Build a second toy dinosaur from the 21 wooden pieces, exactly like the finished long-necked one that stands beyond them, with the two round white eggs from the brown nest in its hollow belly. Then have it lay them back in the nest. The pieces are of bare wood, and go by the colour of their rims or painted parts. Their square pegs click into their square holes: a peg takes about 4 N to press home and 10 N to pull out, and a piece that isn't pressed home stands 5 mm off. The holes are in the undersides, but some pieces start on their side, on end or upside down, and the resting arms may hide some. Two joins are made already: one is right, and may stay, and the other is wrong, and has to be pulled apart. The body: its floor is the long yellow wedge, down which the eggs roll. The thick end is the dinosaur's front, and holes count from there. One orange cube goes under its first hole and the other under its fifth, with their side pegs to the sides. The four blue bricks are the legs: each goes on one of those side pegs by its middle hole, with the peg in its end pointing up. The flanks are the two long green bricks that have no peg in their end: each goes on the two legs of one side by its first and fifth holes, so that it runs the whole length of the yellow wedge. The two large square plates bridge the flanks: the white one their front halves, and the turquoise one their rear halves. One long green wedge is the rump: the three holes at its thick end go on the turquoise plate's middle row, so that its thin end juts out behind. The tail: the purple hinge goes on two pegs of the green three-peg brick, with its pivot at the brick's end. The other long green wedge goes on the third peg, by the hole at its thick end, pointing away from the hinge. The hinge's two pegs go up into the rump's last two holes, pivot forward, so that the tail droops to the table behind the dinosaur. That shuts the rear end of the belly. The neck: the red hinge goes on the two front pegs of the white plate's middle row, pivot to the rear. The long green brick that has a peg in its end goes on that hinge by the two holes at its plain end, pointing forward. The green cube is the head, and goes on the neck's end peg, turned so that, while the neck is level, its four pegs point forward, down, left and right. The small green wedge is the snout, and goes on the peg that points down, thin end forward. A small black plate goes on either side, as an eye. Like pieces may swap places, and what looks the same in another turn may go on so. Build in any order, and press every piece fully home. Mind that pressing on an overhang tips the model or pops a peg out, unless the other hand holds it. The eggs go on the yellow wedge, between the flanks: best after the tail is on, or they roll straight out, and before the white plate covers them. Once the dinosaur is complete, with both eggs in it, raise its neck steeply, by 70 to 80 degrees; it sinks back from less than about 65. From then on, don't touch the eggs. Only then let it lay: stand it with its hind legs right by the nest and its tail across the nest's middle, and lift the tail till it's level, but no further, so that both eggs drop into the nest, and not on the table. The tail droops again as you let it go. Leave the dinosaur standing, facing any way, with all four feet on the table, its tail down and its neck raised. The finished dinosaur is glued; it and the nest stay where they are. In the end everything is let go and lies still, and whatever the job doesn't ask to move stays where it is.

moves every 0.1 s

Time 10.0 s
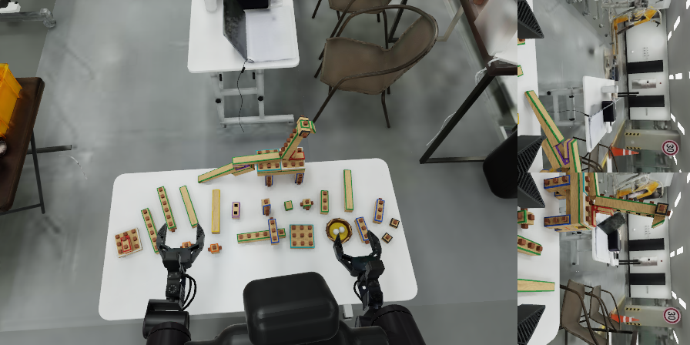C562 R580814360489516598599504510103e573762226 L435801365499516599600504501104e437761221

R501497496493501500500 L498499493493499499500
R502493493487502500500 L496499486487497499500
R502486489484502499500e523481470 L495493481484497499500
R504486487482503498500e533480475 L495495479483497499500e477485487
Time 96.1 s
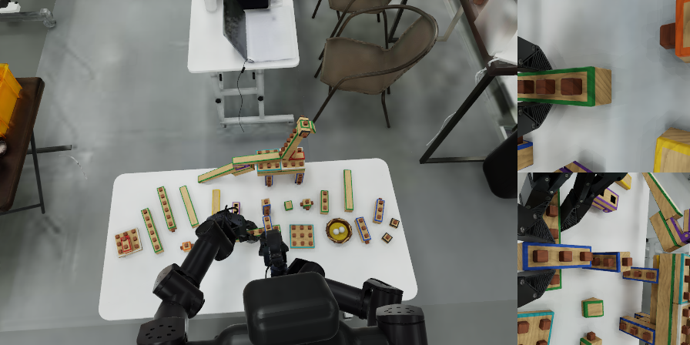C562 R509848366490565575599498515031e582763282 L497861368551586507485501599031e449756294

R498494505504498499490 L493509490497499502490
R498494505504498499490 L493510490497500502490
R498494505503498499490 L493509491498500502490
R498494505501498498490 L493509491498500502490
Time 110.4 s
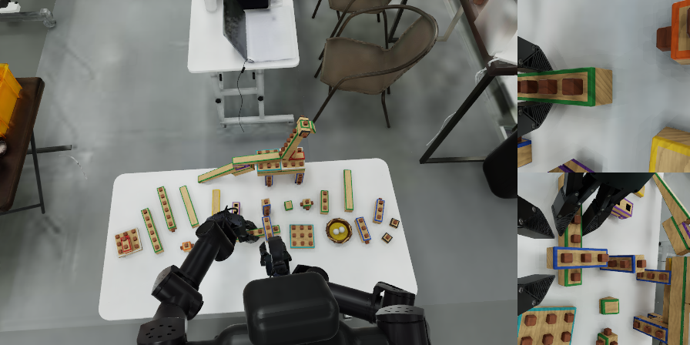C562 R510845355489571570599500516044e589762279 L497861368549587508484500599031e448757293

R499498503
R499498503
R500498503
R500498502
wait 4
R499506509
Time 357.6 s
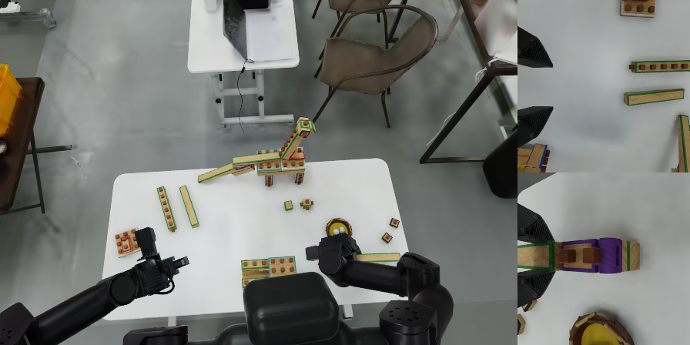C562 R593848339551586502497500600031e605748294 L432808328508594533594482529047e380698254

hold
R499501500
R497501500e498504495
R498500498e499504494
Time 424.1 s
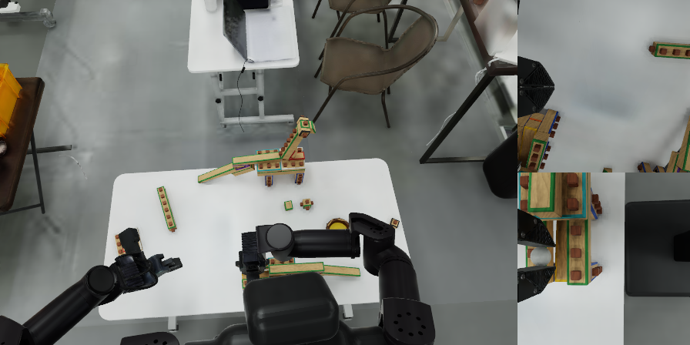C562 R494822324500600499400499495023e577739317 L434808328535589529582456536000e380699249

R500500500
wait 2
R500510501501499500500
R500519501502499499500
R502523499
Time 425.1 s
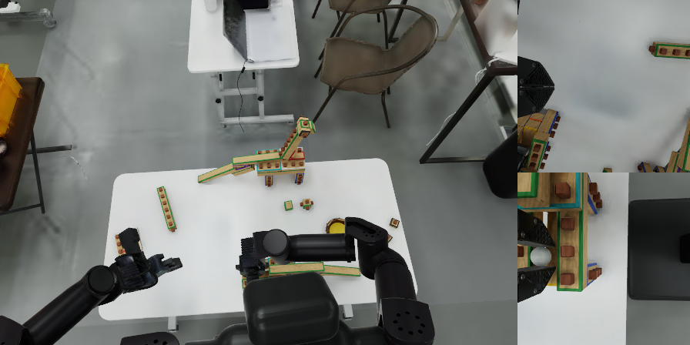C562 R494832324500600501400500494023e574741315 L434808328535589529582456536000e380699249

R501508500
R500507500
R501508500
R500508499
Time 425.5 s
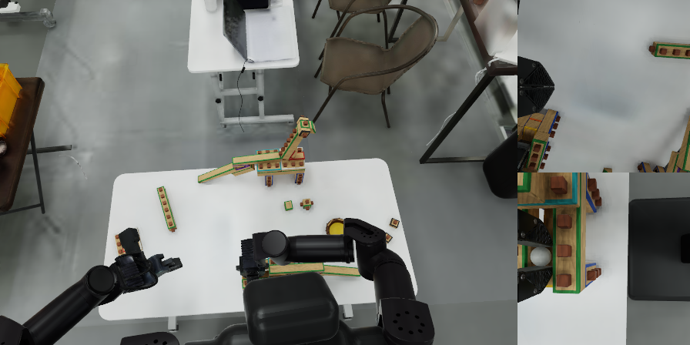C562 R494836324500600501400500494023e573742315 L434808328535589529582456536000e380699249

R501508499
R500505499e500506495
R500502500e501505496
hold
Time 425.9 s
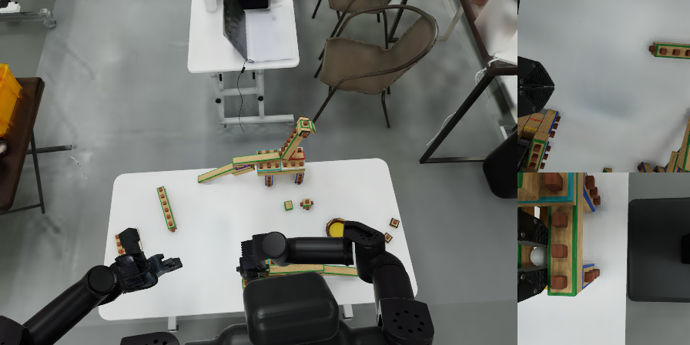C562 R494838324500600501400500493023e573744314 L434808328535589529582456536000e380699249

hold
hold
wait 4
R500500500500500500514 L489502505504503504500
R500500500500500500511 L478505510508506509500
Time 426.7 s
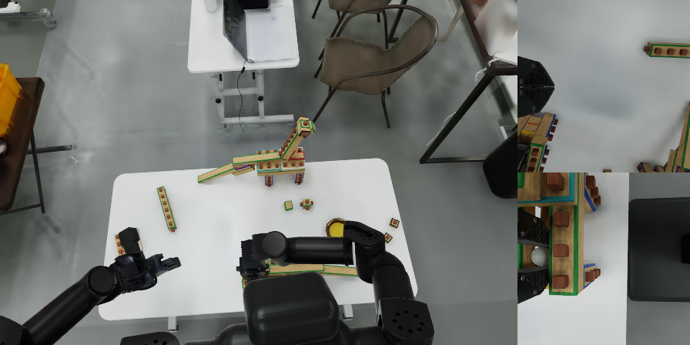C562 R494837324500600501400500494028e573743314 L431808329532589531585458531000e380699249

R500485500500500500509 L472507511510507510540
R500470500 L473508510509507509540
R499469502 L477508506506505507540
R503469504500501502500 L477509507507504507540
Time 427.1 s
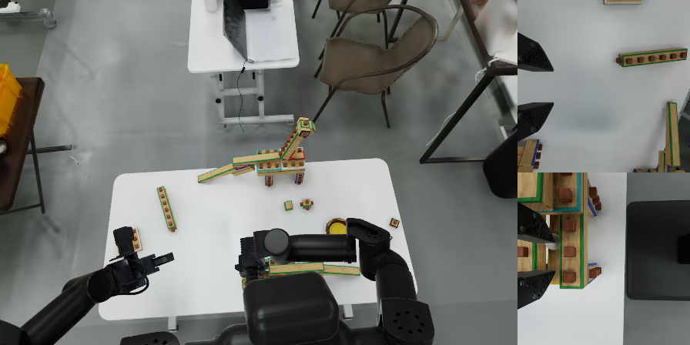C562 R494829323501600500400501493033e575742315 L422810333525589539592466519038e380699248

R508466503 L474511509508504508540
R508466505500502502500 L474512506507504508540
R517475505498503504500 L473515508507503507540
R527482506496505505500 L472519509506502506528
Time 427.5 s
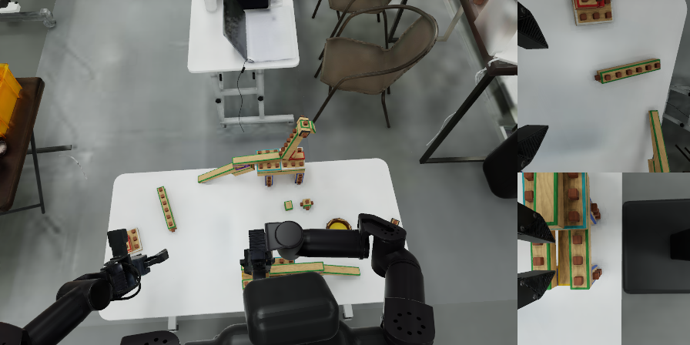C562 R499816323496600496400496496033e585738316 L410815339517585550597476509092e380700248

R535485508495506505500 L470521508506502506516
R522490506497504504500 L482514504504501504506
R523491506498504504500 L482517502501499504500
R527489503496505506500 L478521508502498505500
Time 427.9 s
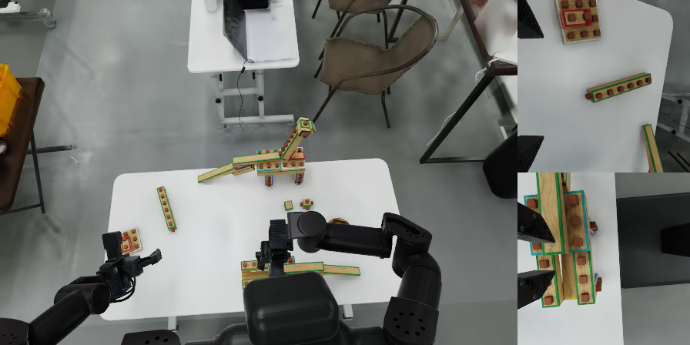C562 R509812325489599491401489503033e597735313 L400821342511583555598482508104e380702252

R535489506495507505500 L473524509503498505500
R524494504497504503500 L484518503501499503500
R523494504497504504500 L484519502499497503500
R528492502495505506500 L480523507499495503500
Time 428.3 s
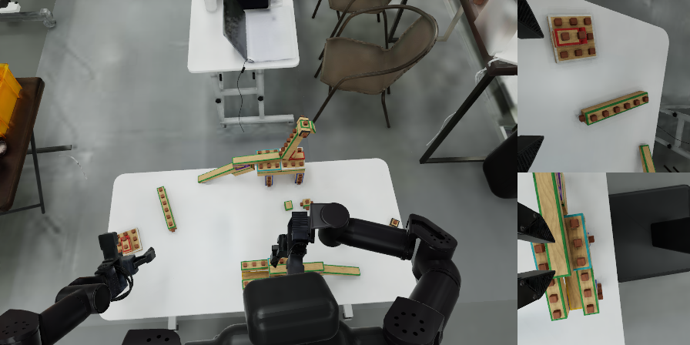C562 R519808326482597485402483510033e608731309 L392828345504582557598487512104e381706257

R537491507495507505500 L475527508499495504500
R525495505497504503500 L485519504499497503500
R525497505497504503500 L486520504498496503500
R529495503495505506500 L480525506497494503500
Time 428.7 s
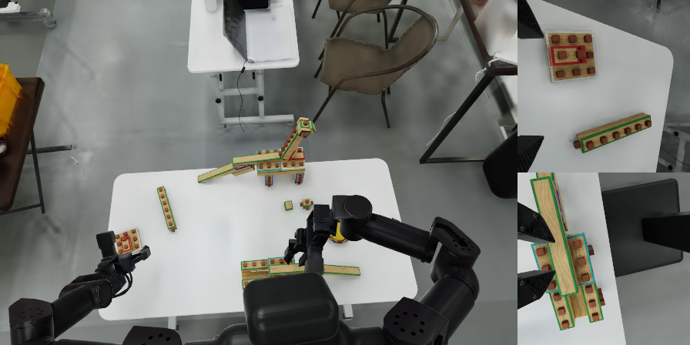C562 R529806328474595480404477516033e617726304 L384837348496583555598491519104e383711264

R538496507495508506500e522491479 L477529508496493504500
R526498505497505503500e513496485 L486519505497496503500e507516509
R525500503496505503500 L488519505497496502500e508518509
R529499502494505506500 L480525505496493503500
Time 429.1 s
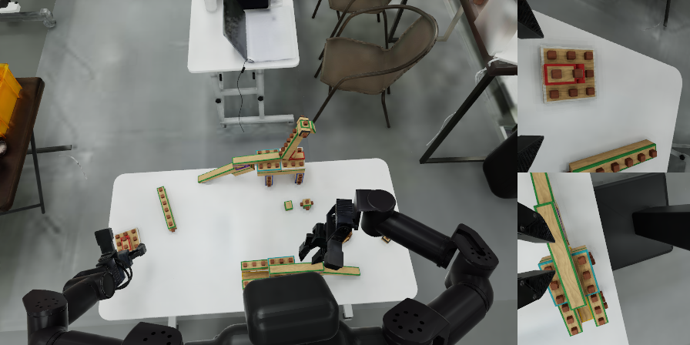C562 R538804329467592477407473523033e623724299 L377844351490585552596496526104e385717269

R539500507494507505500 L478530506495492504500
R525500505497505503500 L488519506497495502500
R525501505497505503500 L497508502
R530501503495506506500
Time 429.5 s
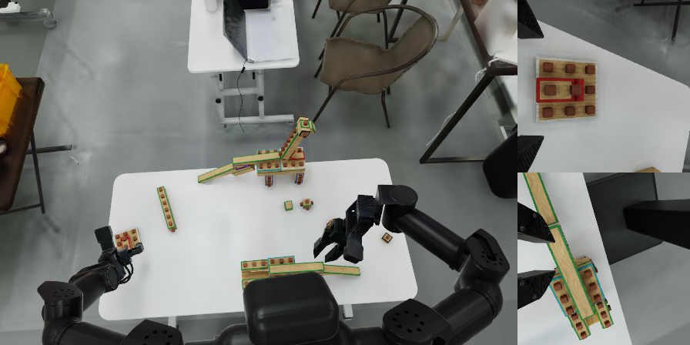C562 R551804331458587473411467532033e627721295 L371851352483587547594500533104e390723275

R539504506494508506500
R539505505494507506500
R538505505494507505500
R534506505494507505500
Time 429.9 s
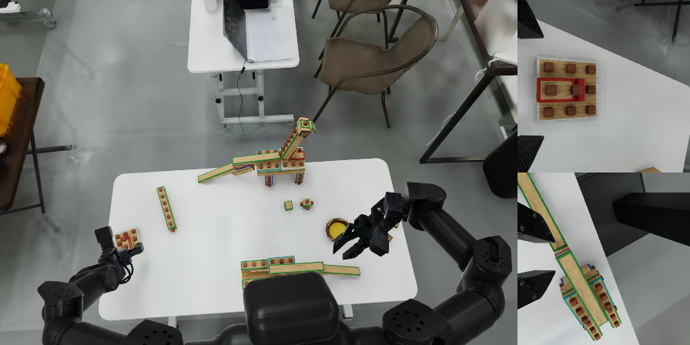C562 R565805333449581470417463542033e628721294 L371851352484587547594500533104e390723275

R521505503496504503500
R517505502497503502500
R516503501497503503500
R517503502497503502500
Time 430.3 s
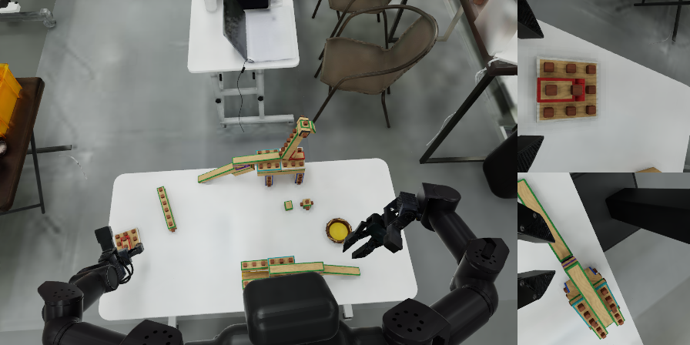C562 R574806334443576469421462549033e625724296 L371851352484587547594500533104e390724275

R513503502497502502500e491511505
R510502503498502502500e491510505
R507503502499503502500
R507502501499502501500
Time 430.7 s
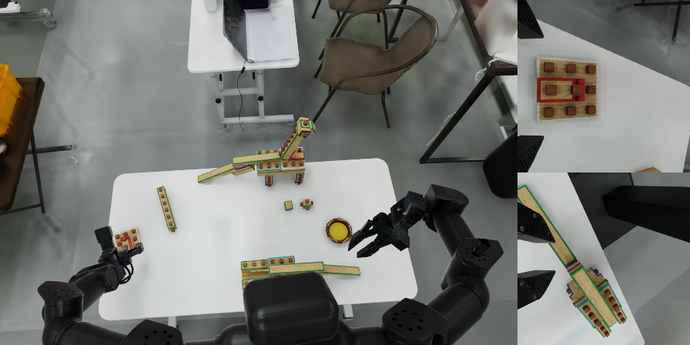C562 R578807335441574469424461552033e621727299 L371851352484587547594500533104e390724275

R507502500498501501500
R507502500498501501500
R507501502
R504501501
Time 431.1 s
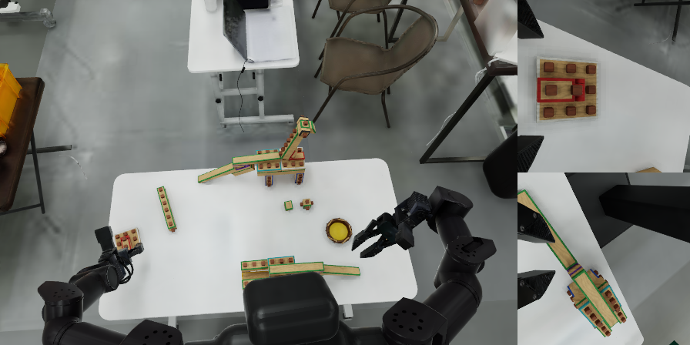C562 R580807335439572468425461553033e618729301 L371851352484587547594500533104e390724275

hold
hold
hold
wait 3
L499510507
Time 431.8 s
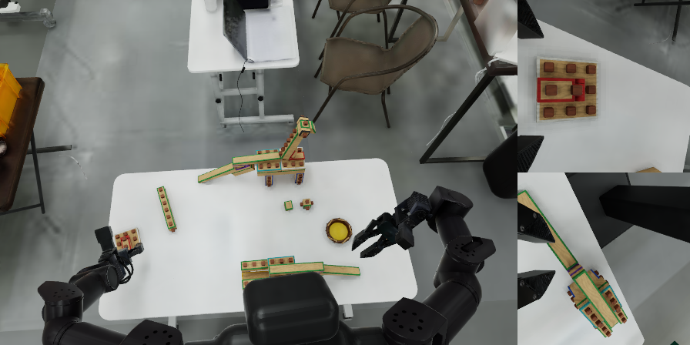C562 R580808335439573468425461553033e618729301 L371852353484587547594500533104e390724276

L499519512
L501521513
L500518510
L499512507
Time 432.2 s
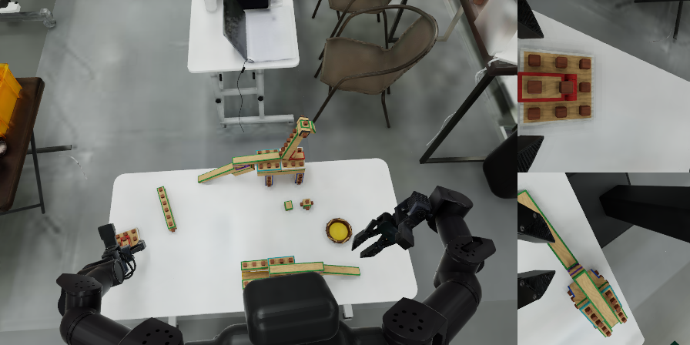C562 R580807335439573468425461553033e618729301 L371858357484587547594500533104e396731281

L499510505
L499509504
L499508504
L499507504
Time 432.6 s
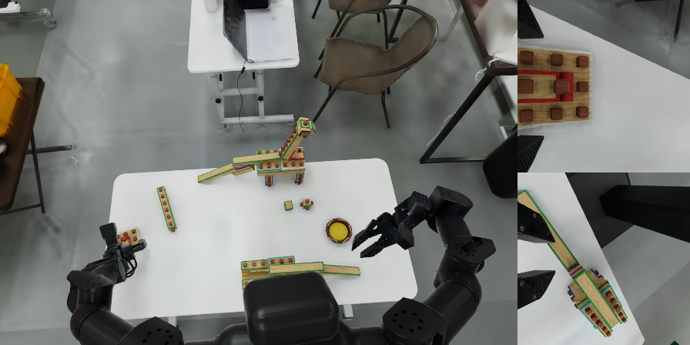C562 R580807335439573468425461553033e618729301 L370862359484587547594500533104e401736283

L499507504
L499507503
L499506502
L500503501500501500460
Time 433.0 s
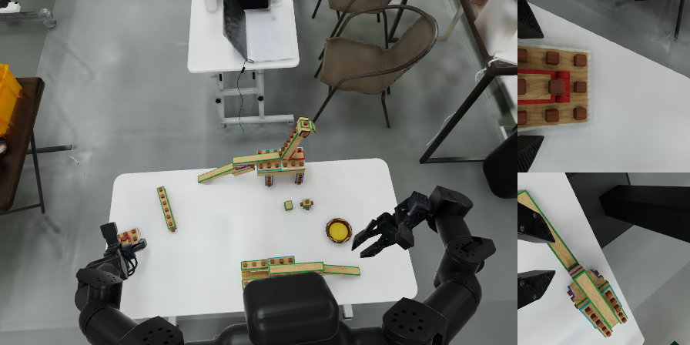C562 R580808335439573468425461553033e618729301 L370864360484587547594500533104e404739285

L500501500500501500460
L499500500500500500460
L500501499500500500460
L500501499500500500460
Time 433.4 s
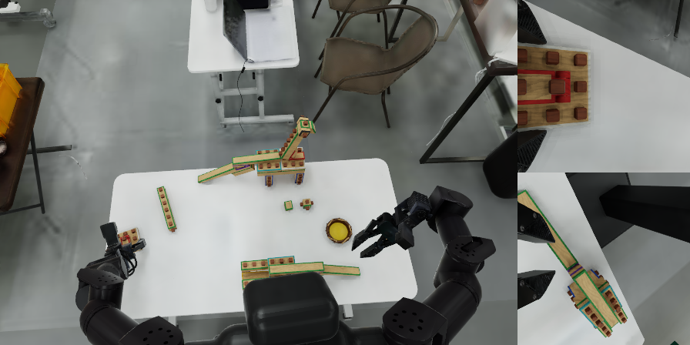C562 R580808335439573468425461553033e618729301 L370865360484587547595499533095e404738285

L500501499500500500460
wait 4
L507484497500503500490
L513467496500506500490
L518465496501509500490
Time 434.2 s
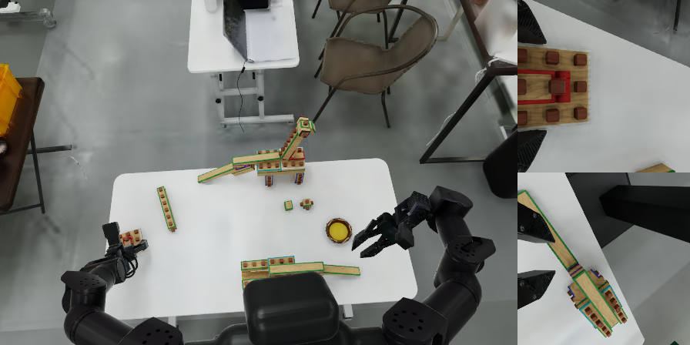C562 R580808335439573468425461553033e618729301 L374858359487587547596500527095e397731282

L524473496502512500490
L528484492500512500490
L527485492500512500490
L529485492501513500490
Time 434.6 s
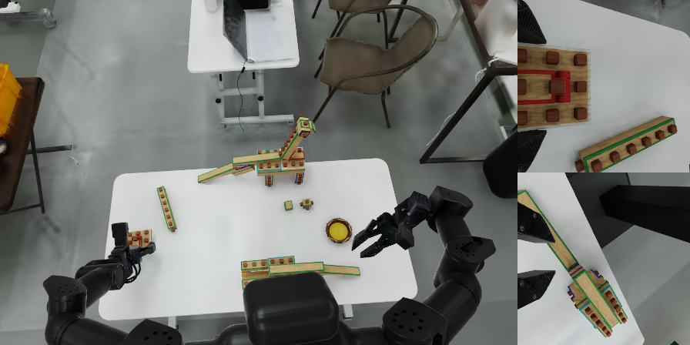C562 R580808335439573468425461553033e618729301 L384852356495587549599500511095e391724277

L526488492501511500490
L526488492500511500490
L529486492500513500490
L526487493501512500490e493493489
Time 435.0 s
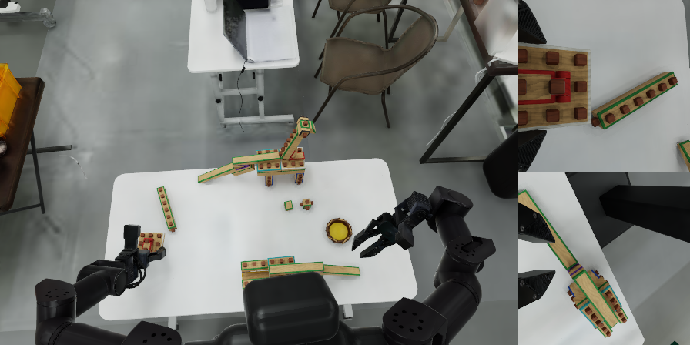C562 R580808335439573468425461553033e618729301 L397848353504587549600500493095e388719274

L526488492501512500490e494494489
L530488490500513499490
L528489491500511499490
L527486494501511500490
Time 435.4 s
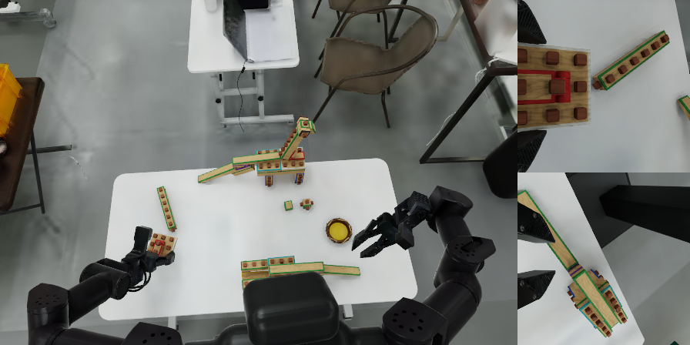C562 R580808335439573468425461553033e618729301 L409843349514587548597499474095e386716271

L530487491501513500490
L528488493501512500490
L527488492500512500490
L531486491500514500490
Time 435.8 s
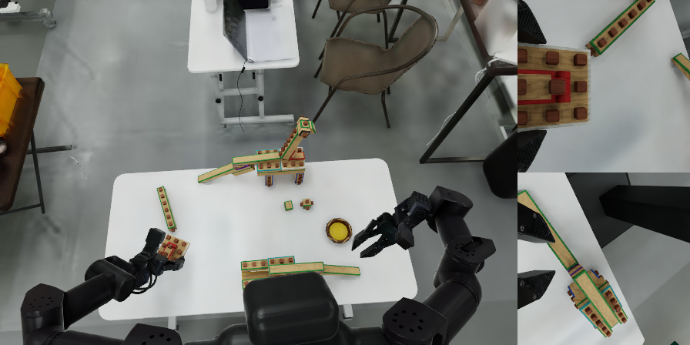C562 R580808335439573468425461553033e618729301 L421839345522587544590499456095e384714269

L528487494501512499490
L528487494501511499490
L530488491500513500490
L529488492501512500490
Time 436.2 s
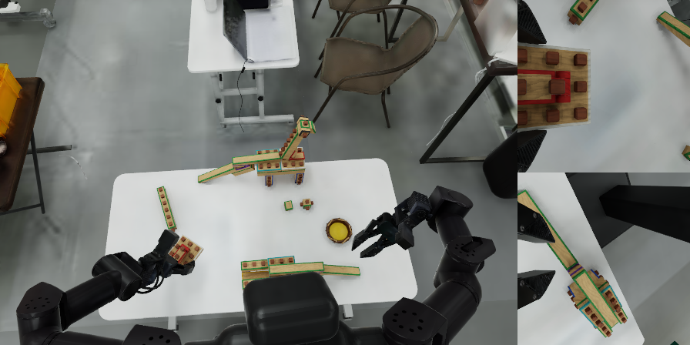C562 R580808335439573468425461553033e618729301 L433834342530587540581499441095e384712269

L529487493501512500490
L531487490500513500490
L529487494501512499490e500501499
L529487494501512499490e500502500
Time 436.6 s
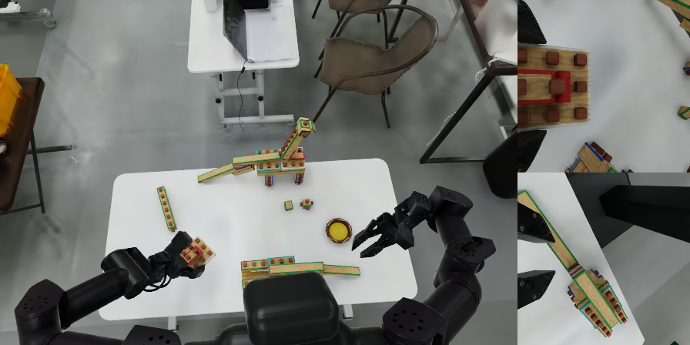C562 R580808335439573468425461553033e618729301 L445830338536587534569499428095e384712270

L532488490500513499490
L530489491500512499490
L530487494501512499490
L532486493501514500490
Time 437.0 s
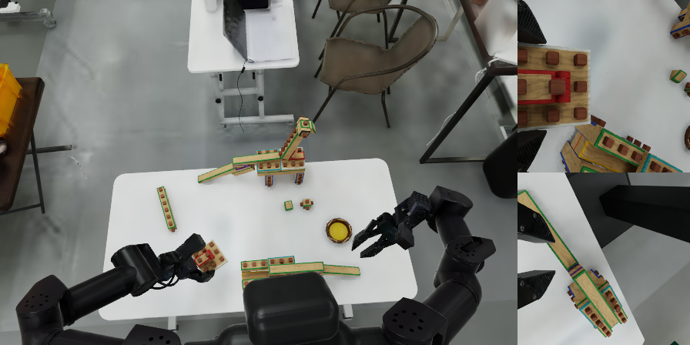C562 R580808335439573468425461553033e618729301 L456826334542587526555498417095e385712272

L531487494501513500490
L531487494501512499490
L532486492501513499490
L530487492501512499490
